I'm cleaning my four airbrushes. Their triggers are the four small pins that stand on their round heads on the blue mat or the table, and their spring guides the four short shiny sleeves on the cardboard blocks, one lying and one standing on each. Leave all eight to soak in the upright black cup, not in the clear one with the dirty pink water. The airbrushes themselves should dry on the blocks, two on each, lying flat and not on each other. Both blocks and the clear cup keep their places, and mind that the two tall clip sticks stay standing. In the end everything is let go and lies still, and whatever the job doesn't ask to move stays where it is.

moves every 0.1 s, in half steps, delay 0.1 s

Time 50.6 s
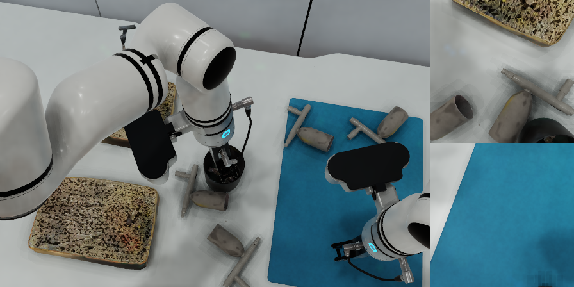C564 R550689296498599510599500517002e589584257 L502682328510599504467500594006e460580288

hold
hold
L500500500498500500514
L500498500498500500513
L500488498502514504509
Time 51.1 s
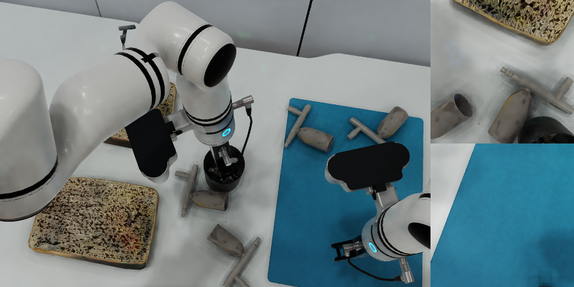C564 R550689296498599510599500517002e589584257 L502682328510599503467500594012e461579288

L498480498505528506500
L486472503507546511500
L482468502509558515500
L485470493511564515500
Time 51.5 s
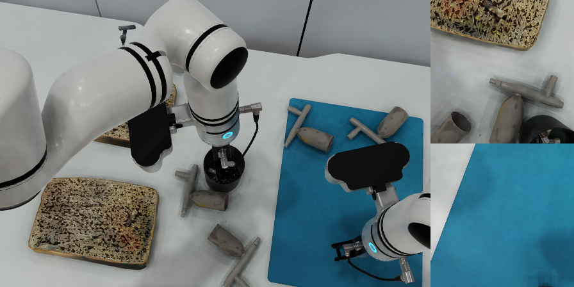C564 R550689296498599510599500517002e589584257 L502678326505600505492495600017e459578290

L485474489511564515500
L476482482510562517500
L476486478510564517500
L473492468509564515500
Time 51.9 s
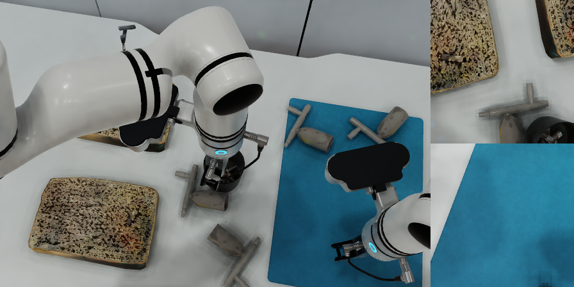C564 R550689296498599510599500517002e589584257 L499674322498599512540490591017e454574292

L471494467509564515500
L466498463511564515500e471480511
L468500461511564513500e471478511
L470502463511564509500
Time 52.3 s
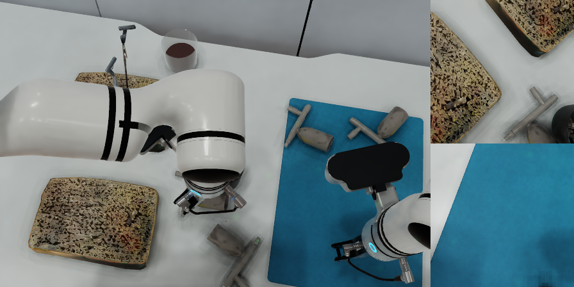C564 R550689296498599510599500517002e589584257 L493674312496598521579491561017e448572294

L471504469513564509500
L471506475513564509500
L476506478513566509500
L479506486513562511500e467520495
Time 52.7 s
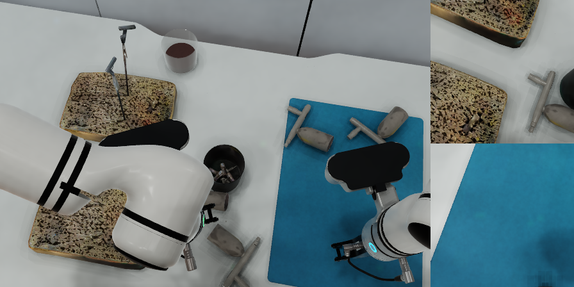C564 R550689296498599510599500517002e589584257 L487675303503595530599494510017e442571295

L483506490511556511500e465528491
L485508495509536507500
L488506499505522506500
L495500511504510504500
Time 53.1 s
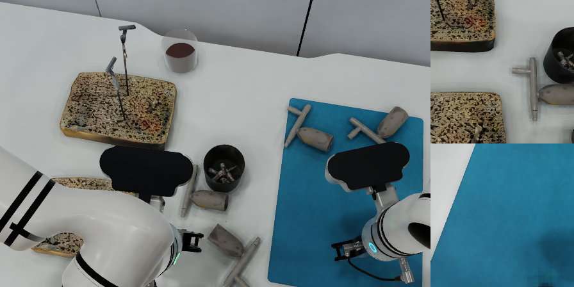C564 R550689296498599510599500517002e589584257 L484676299507594533598499482017e437574294

L499500512e489514495
L499500512e489514495
L497502508
L499500508
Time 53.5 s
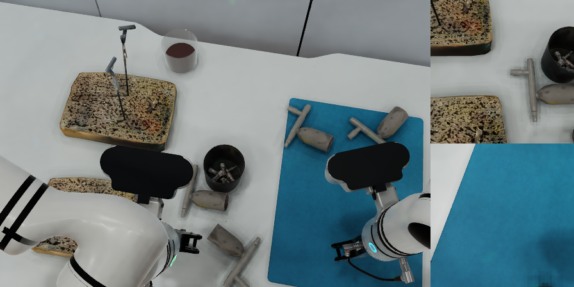C564 R550689296498599510599500517002e589584257 L484676300508594534598499479017e435575294

L499500510
L499500508
L500500504
hold
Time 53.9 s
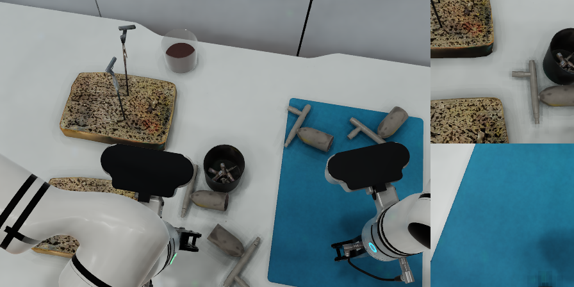C564 R550689296498599510599500517002e589584257 L484676300507594535598500479017e436575294

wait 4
L504518518
L507534535500502500500
L506550542e484540481
L508560541e486554475
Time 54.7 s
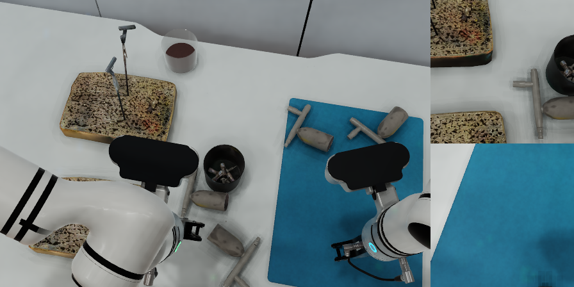C564 R550689296498599510599500517002e589584257 L485681306507593536597501478017e436577293

L505556528
L509542515
L511522505498500498482
L504508496498500498482e489526485
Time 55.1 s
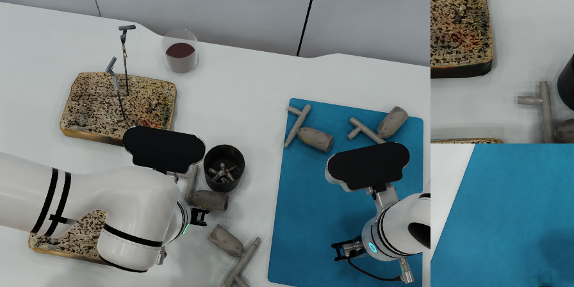C564 R550689296498599510599500517002e589584257 L486690313507593535598501478013e435584290

L500502496500500500492e485522485
L493504495500498500492
L499502494500500500492
L500502496
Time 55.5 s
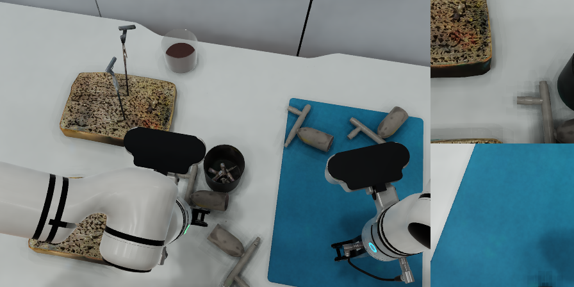C564 R550689296498599510599500517002e589584257 L487690313508593535598500479009e434587288

hold
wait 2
R493480507502502500499 L495486488
R483460516 L488470479
R452440543502504498499 L464442479498498498492
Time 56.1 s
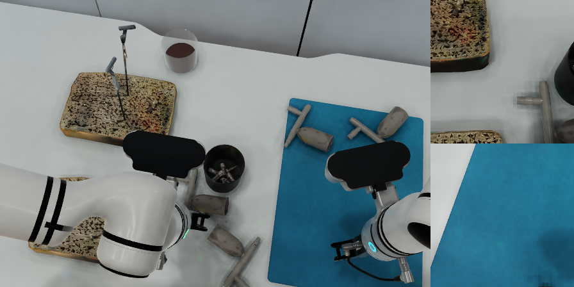C564 R549687296498599510599500516002e587582258 L486689310508594534598500478009e432586288

R428430561500508496499 L442420483
R399438574500504498499 L414410500e406444501
R391454575500504498499 L401406512500498502492e395428492
R383470574504502500499 L396416524502496502492
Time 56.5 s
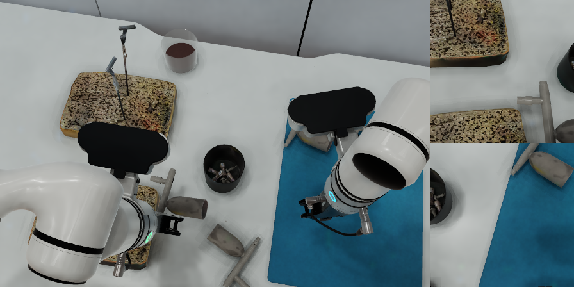C564 R535675309501599510599498510002e574577268 L476673305510594532597498477009e420577289

R378478572508500499499 L401424534506496503492
R380496566512500501499 L429450531506498503492
R381510562516500502499 L452472527506498501492
R409530539514498503499 L479488514
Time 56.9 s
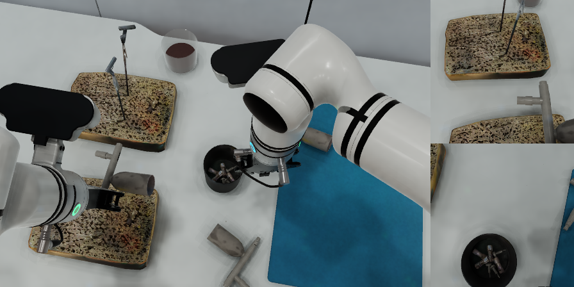C564 R513672324501598517600497508002e549576273 L459661310508594534598500478009e405564286

R434542522514498503499 L493494509
R464544505508500501499 L501496506
R480540500504500500499 L503496506
R492522499 L503496506
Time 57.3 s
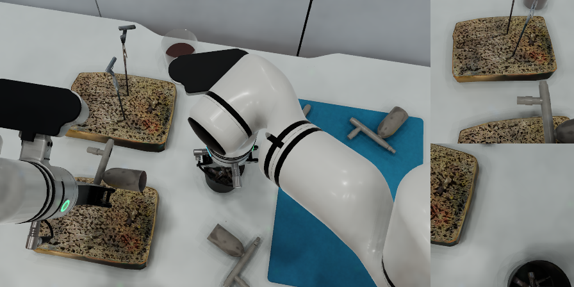C564 R502679329500597525600498508002e534580269 L457660310508594534598500479009e402562285

R493508495 L501496506
R496500498 L500498504
hold
hold
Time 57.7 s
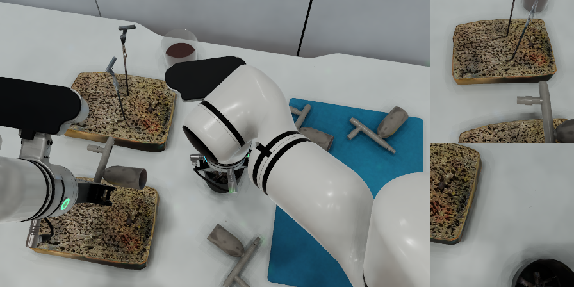C564 R501681328500597526600498508002e532581268 L458660311508593535598500479009e402562285

hold
hold
R498500500500500500517
R500500498500500500517
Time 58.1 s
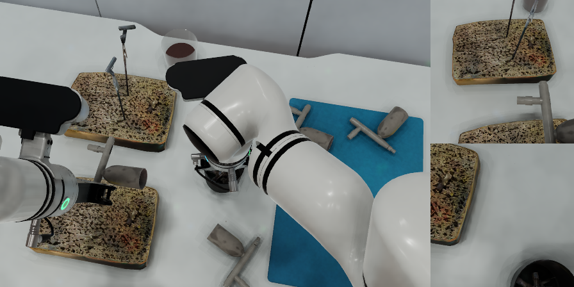C564 R501681329500597526600498508005e532581268 L458660311508593535598500478009e402562285

R501480508504494500513
R508464521506488499500
R524448536508476501500
R536440541510466501500
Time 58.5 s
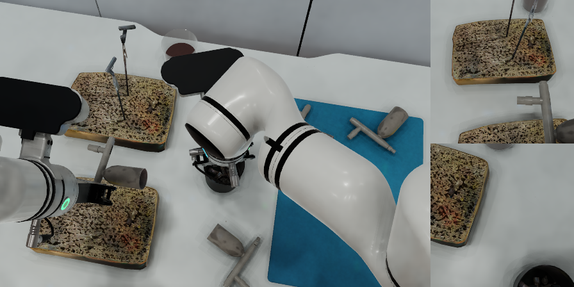C564 R501676330497596528599498516018e538579270 L458660311508593535598500479009e402562285

R576452537514452503524
R607468528517442504524
R642492510520444502515
R650506498524448504500
